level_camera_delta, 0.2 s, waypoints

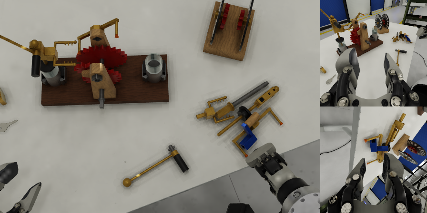R 197 866 179, -27 70 66, -52 -68 51, 32. L -227 756 125, 61 -3 79, 79 0 -62, 50. Camera 925, 0 95 31, 100 0 0

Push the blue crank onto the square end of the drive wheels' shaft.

R498505504500499499499 L500500500500500500501
